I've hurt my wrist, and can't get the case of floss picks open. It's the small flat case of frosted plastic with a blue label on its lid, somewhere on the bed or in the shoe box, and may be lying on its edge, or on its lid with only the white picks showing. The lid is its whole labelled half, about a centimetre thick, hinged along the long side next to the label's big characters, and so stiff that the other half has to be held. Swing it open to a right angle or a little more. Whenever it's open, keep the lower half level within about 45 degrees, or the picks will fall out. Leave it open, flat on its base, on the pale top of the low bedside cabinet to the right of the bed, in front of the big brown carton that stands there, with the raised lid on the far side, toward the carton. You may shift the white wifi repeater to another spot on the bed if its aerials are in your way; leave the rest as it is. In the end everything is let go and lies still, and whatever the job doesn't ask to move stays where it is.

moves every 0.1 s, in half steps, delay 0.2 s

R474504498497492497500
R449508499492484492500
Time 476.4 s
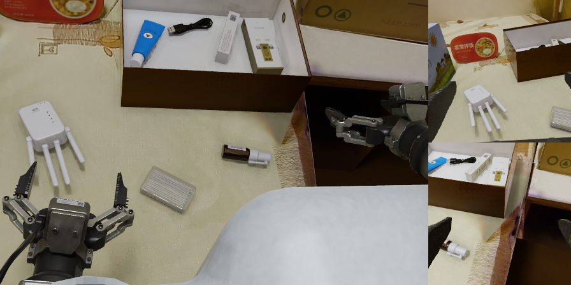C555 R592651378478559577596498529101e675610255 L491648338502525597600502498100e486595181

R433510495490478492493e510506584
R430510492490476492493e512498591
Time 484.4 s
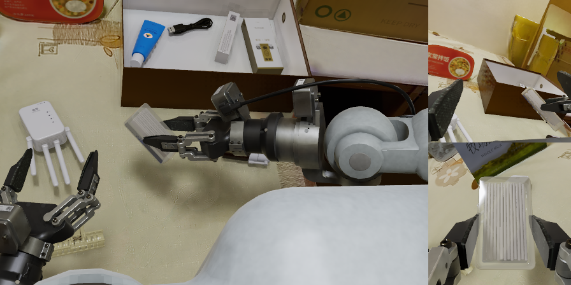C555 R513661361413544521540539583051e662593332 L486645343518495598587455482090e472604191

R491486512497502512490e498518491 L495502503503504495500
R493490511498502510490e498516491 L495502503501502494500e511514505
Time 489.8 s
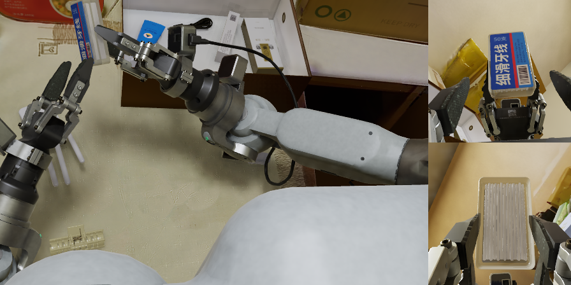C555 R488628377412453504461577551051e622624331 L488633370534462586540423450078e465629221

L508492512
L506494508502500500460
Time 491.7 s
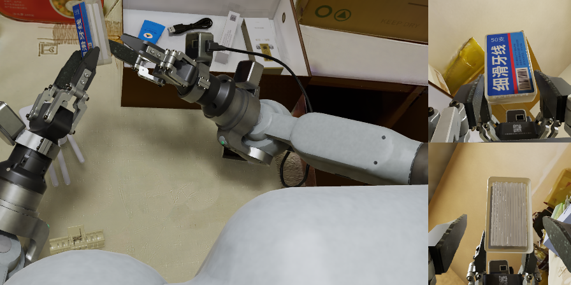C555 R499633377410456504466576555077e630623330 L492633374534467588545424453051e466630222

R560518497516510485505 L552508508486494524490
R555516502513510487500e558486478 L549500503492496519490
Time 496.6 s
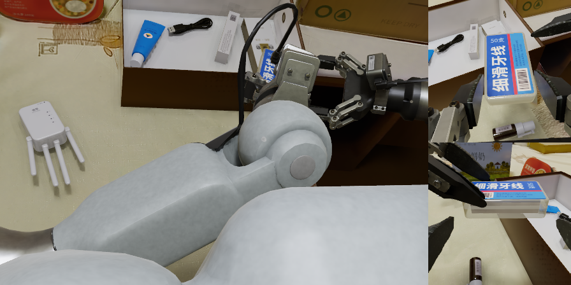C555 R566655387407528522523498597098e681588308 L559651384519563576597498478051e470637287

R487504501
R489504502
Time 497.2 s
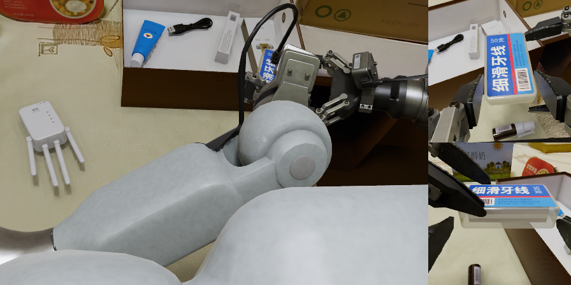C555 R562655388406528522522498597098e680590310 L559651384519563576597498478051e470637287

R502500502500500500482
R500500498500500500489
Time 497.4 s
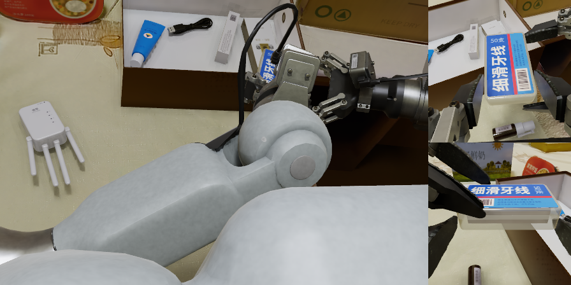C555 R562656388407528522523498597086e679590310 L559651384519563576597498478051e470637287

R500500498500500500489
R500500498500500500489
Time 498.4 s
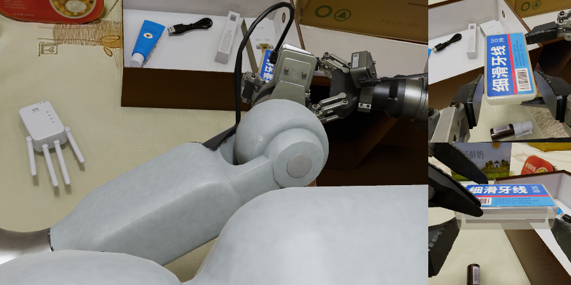C555 R562656388407528523523498597086e680590310 L560651384522563574597492477051e467636287

R496496501 L493488503494502462490
R496496501 L493488503492500463490
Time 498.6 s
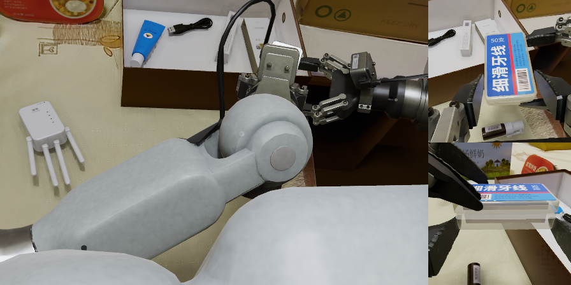C555 R562656388407529523523498597086e680590310 L559650384531562572595479478051e462634286

R497498497 L492492500490500463490e452478469
L492492500492500461490e452476467
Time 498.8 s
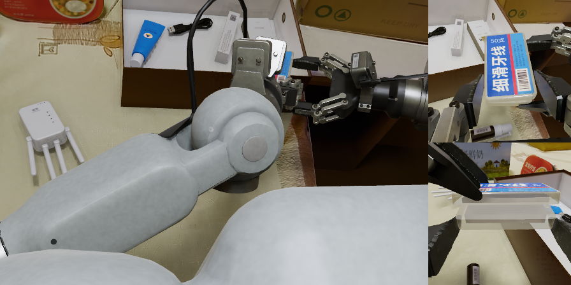C555 R562656388407528523523498597086e680590310 L559649384537560571592469478051e457632284

L492492500492500461490
L492494500490500461490
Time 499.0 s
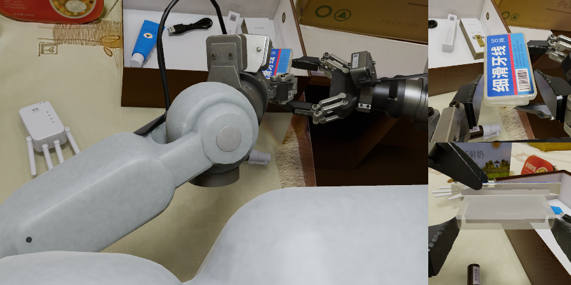C555 R562656388407528523523498597086e680590310 L558648384547555569586453479051e451629280

L492496500490500461490
L492496500490500461490
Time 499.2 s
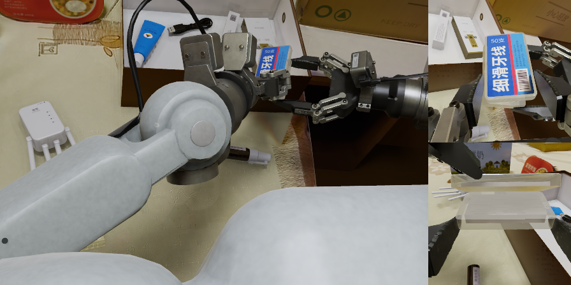C555 R562656388407528523523498597086e680590310 L557647384555550567578441481051e448628276

L491496502490500461490
L491496502490500461490
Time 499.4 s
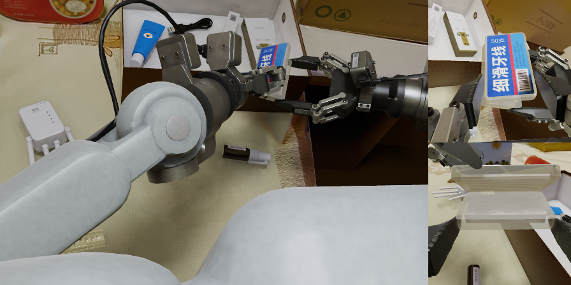C555 R562656388407528523523498597086e680590310 L557647384560546566571432482051e446627273

L491498502490500461490
L491498502490500461490
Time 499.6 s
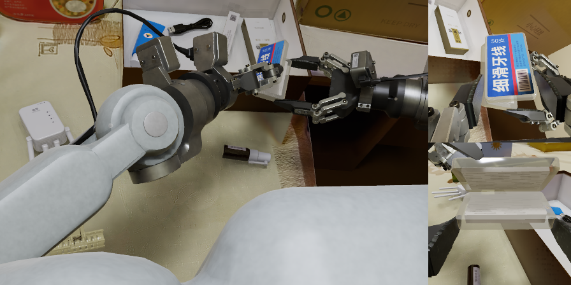C555 R562656388407528523523498597086e680590310 L556646385567537564558420485051e445626268

L491500502490500461490e513514468
L492500500490500461490e519516469
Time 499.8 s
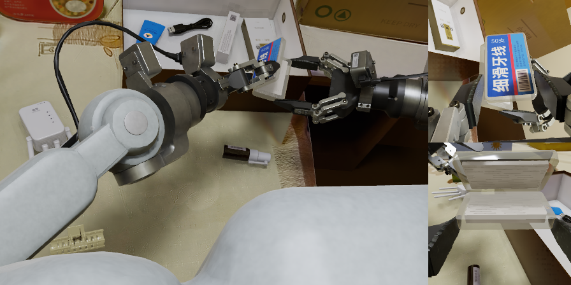C555 R562656388407528523523498597086e680590310 L555646385572530562547412488051e445627265

L491500502491500459490
L491502502491500459490
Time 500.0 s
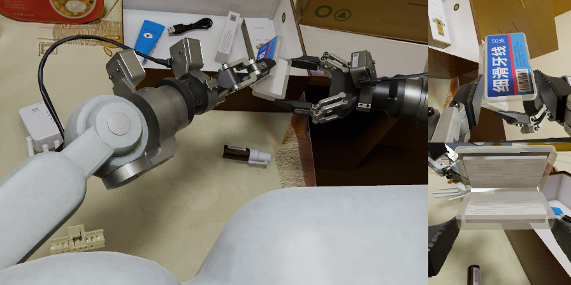C555 R562655388407528522523498597086e680590310 L554646385576521561534407490051e446628262

L493502503490500461490
L493502503490500461490
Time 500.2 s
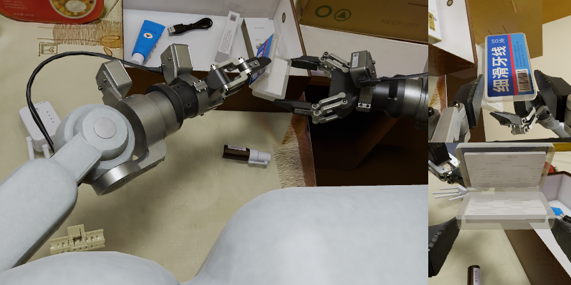C555 R562655388407528522523498597086e680590310 L553646385579512561520402493051e448629261

L493504503490500461490
L493504503490502461490
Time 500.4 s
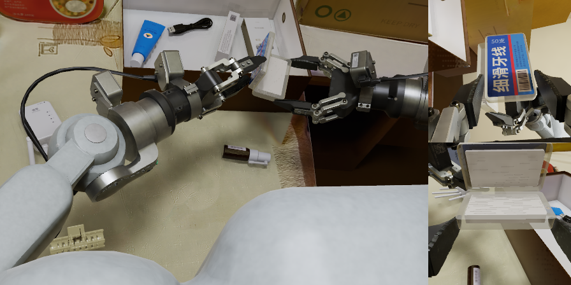C555 R562655388407528522523498597086e680590310 L552646385580503560507400496051e450631259

L496504501491502465490
L496504501494500472490
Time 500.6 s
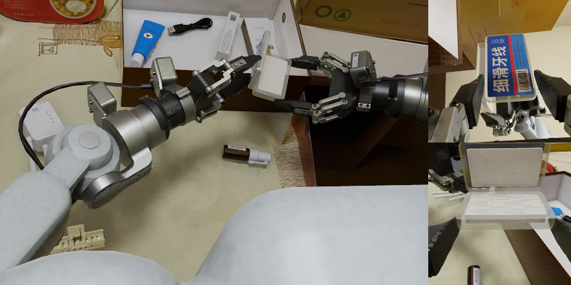C555 R562655388407528522523498597086e680590310 L551646386580494560493400500051e452632259

L500502500497500485490e498498510
Le490494510
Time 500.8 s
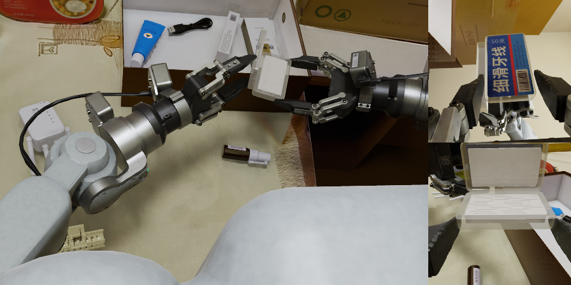C555 R562655388407528522523498597086e680590310 L551646386579487560483401502051e453633259

hold
hold
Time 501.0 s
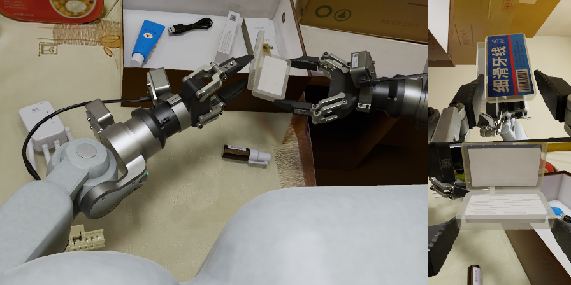C555 R562656388407528522523498597086e680590310 L550646386579486560481402502051e453633260

hold
L502500500500500500516
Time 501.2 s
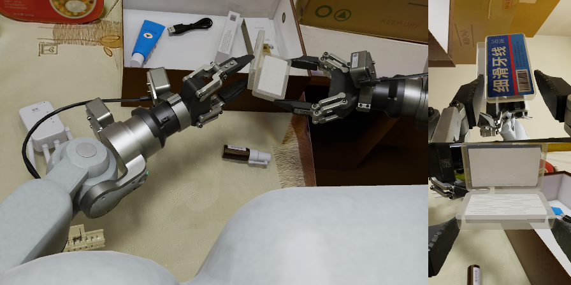C555 R562656388407528522523498597086e680590310 L550646386579486560481402502051e453633260

R500500500 L500500500500500500516
L486502489500500500513
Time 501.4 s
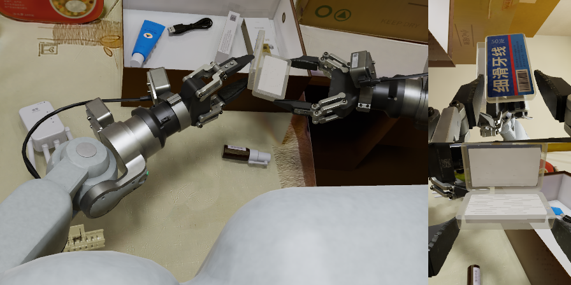C555 R562656388407528522523498597086e679590310 L551646386579486560481402502052e453633260

R505498507 L472506479e465474492
R505498507 L453512465e451462481
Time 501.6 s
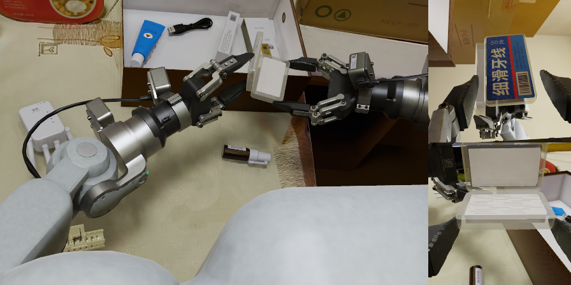C555 R561656387407528522522498597086e679590310 L550646385579486560481402502065e452632260

R503498505 L447514455
R503498505 L465510465
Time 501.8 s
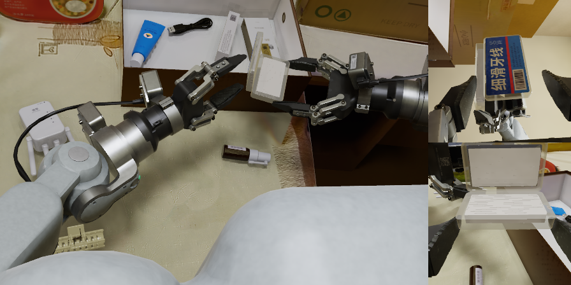C555 R561656387407528522522498597086e679590310 L546646383578485560481402502065e449630259

R520498519500508498490 L464510467
R536500533498514498490 L453506461e462460479
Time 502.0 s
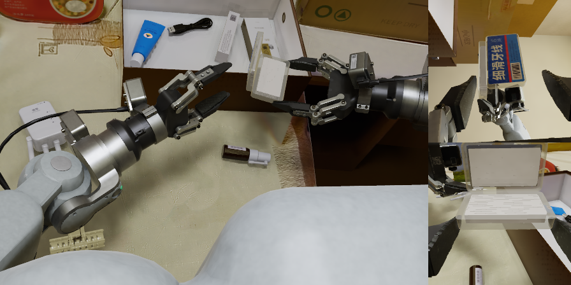C555 R562656388407528522522498597086e680590310 L541648379579486560481402502065e444626256

R526500522498510498490 L463512471e465466490
R529504527497514497490 L482510482
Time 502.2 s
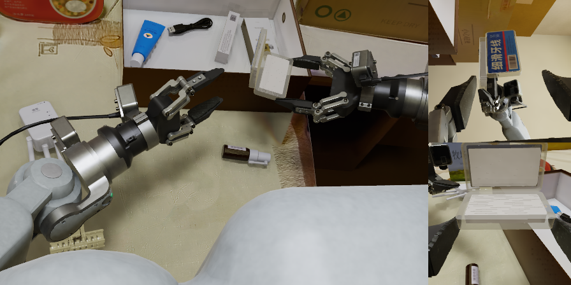C555 R564656390408529525526498597086e680589309 L538648376579485560480402501065e442624255

R544504541497522495490 L487504483
R553504545497524495490 L481504483
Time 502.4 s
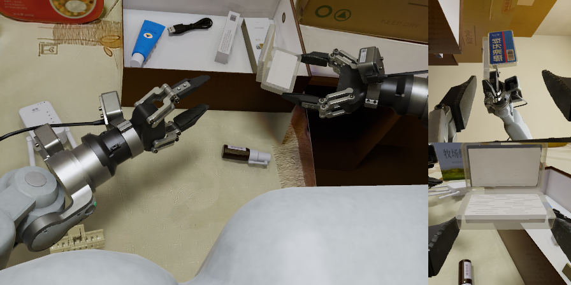C555 R567656393409530529530499595086e681588308 L534649374579486560481402502065e439621253

R550506542497524497490 L490504490
R550508544497524495490 L497502495e486486509
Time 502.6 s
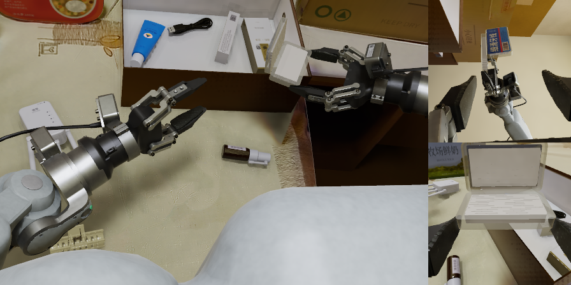C555 R572656398412532536538499592086e682587307 L533649372579486560481402502065e438620253

R545508537497522495490 Le485484513
R545506539497524497490
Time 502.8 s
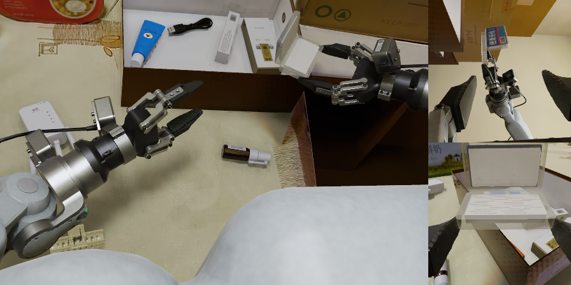C555 R579657404418534545548500588086e683585305 L532649372578486560481402502065e437618253

R548510542497526497490
R540508534498522498490
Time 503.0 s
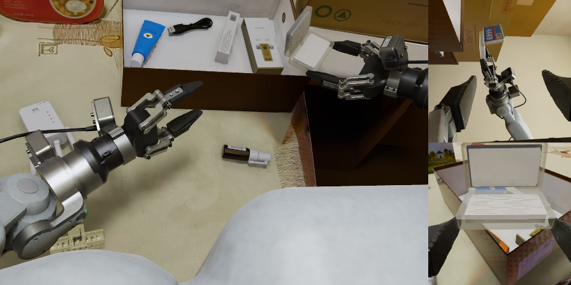C555 R583658407421535550554500584086e684584304 L532650372579486560481402502065e436618254

R540510534498524498490
R547514539498528500490 Le490490510
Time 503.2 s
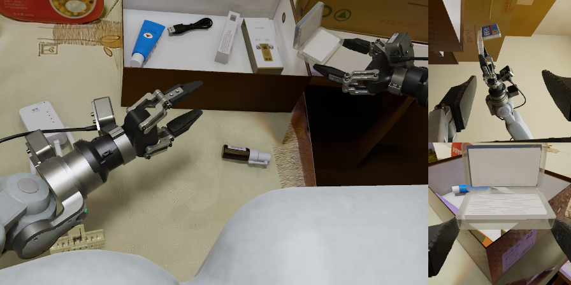C555 R589659412428537558563500578086e684584303 L532649372579486560481402502065e436618254

R538510531498520500490 Le489488512
R538512531498522498490
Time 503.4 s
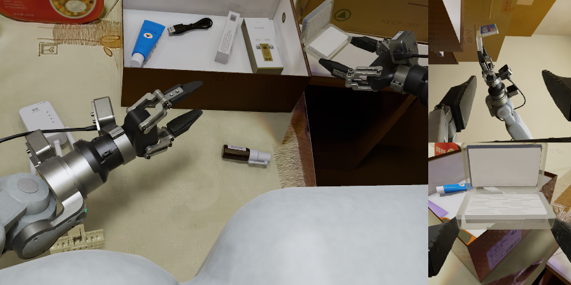C555 R593660417434538565570500571086e685584303 L532650371579486560481402502065e435617255

R550514544498530498490e498516491
R533512528498520500490e497518493
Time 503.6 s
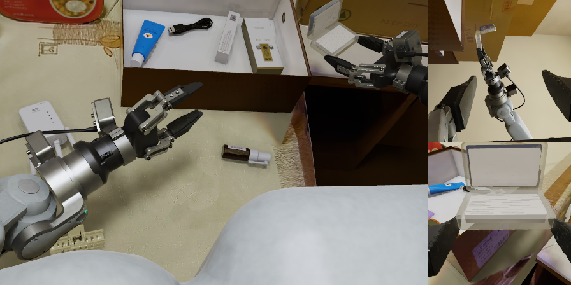C555 R598661420440538570576500565086e685584302 L532650371579486560481402502065e435616255

R529514527500520502490
R546520543500530500490
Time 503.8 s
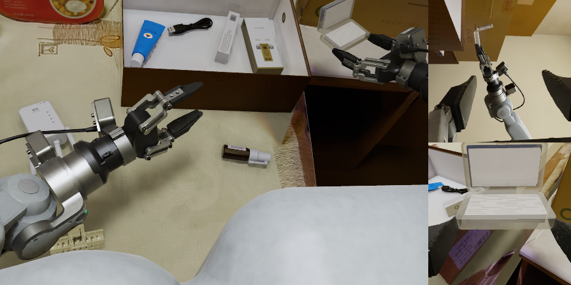C555 R601662423445539574580500560086e684585302 L532650371579486560481402502065e435616255

R534518530500522500490 Le492490510
R528524529502520500490 Le491488512
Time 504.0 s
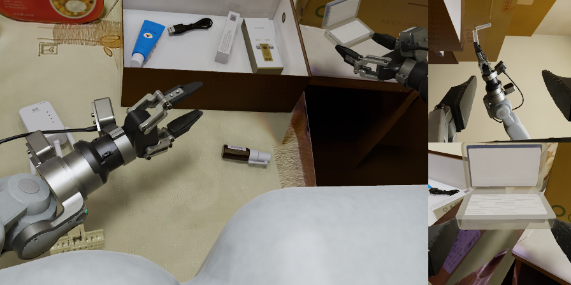C555 R607664428454539580587500550086e684587302 L532650371579486560481402502065e434616256

R540534542502526498490
R531534534500522500490
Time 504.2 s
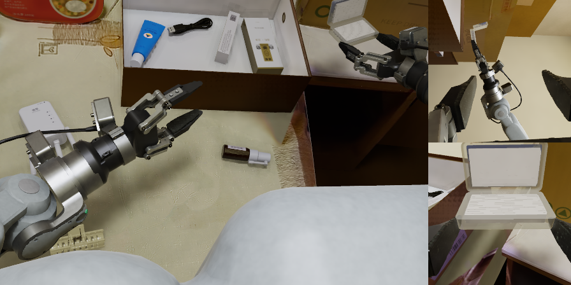C555 R609665430458539582589500546086e683589303 L532650372579486560481402502065e434616256

R529536533502522500490
R532546540502524500490
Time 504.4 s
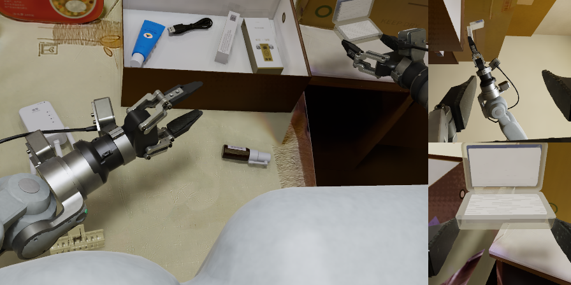C555 R613670434467539586593500536086e681593305 L532650371579486560481402502065e434615257

R527556537502522500490
R529556535502520500490
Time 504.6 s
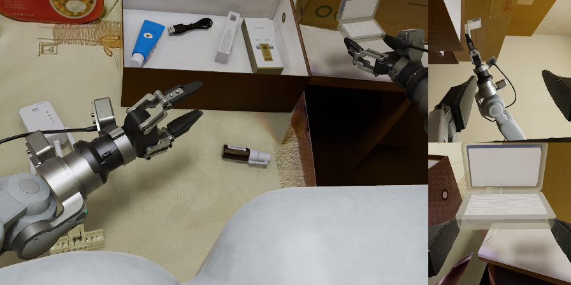C555 R616674438474538589596500528086e678597307 L532650371579486560481402502065e433615257

R527562535502520500490
R523564534502518500490
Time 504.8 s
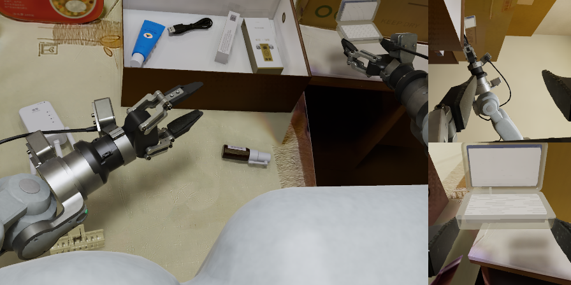C555 R618679442481537591598500521086e674602309 L532650371579486560481402502065e433615257

R518568529502516500490 Le492492508
R521570527502514498490e444558512 Le492490510
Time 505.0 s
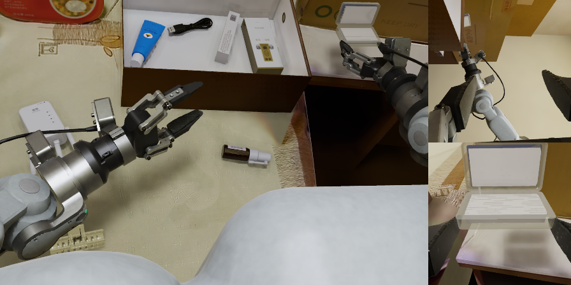C555 R619684445485536592599500516086e671606311 L532650371579486560481402502065e433615257

R515566524500512498490e444554510
R515544516500510500490
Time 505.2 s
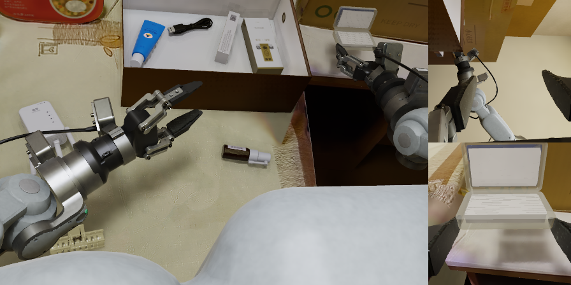C555 R621692448490535593599500511086e664612313 L532650371579486560481402502065e433614258

R511532513502506500490
R506532512502504500490
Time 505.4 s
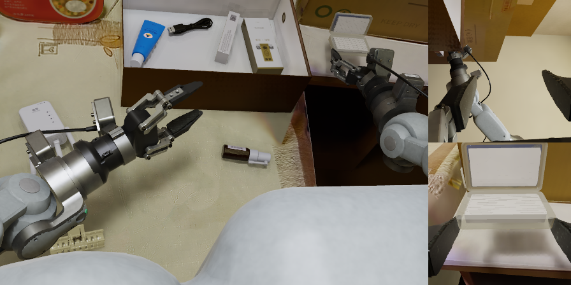C555 R622697450494536593600500507086e659616314 L532650371579486560481402502065e433614258

R502534509
R502526509500504498490
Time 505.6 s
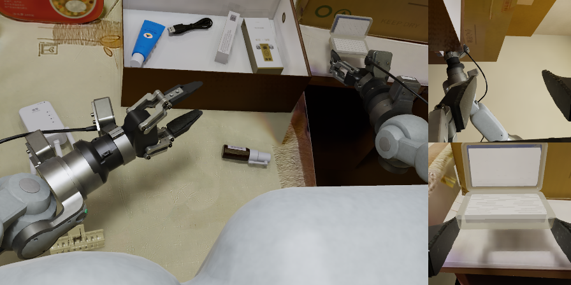C555 R622700451495535593600500506086e656618315 L532650371579486560481402502065e432614258

R506518508
R501514506
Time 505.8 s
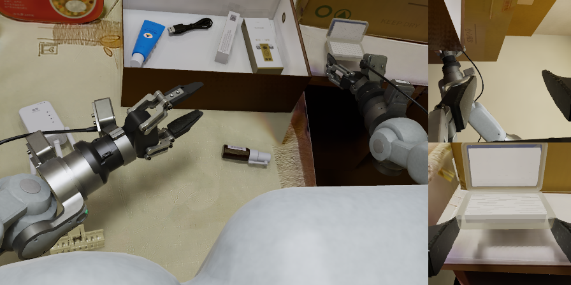C555 R623703452496535593600500504086e654620316 L532650371579486560481402502065e432614258

R501514506502502500490
R499514506
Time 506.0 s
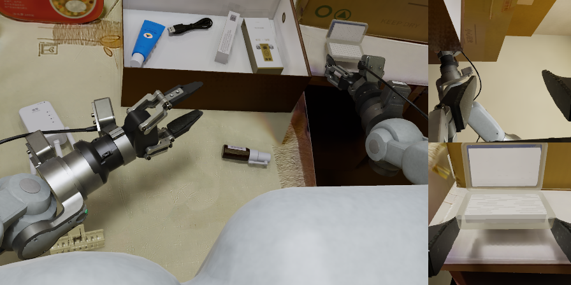C555 R623704452497535594600500504086e652621316 L532650371579486560481402502065e432614258

R497516503
R503512505500502500490 Le494492507
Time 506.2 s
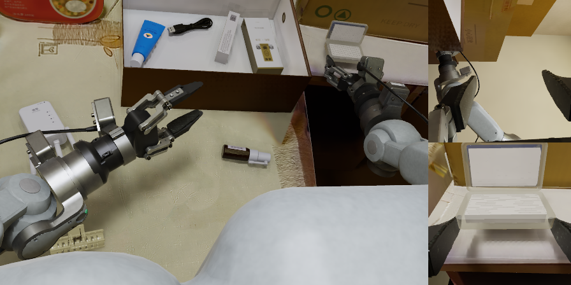C555 R623706453497535594600500503086e650622317 L532650371579486560481402502065e432614258

R503506505 Le494492507
hold
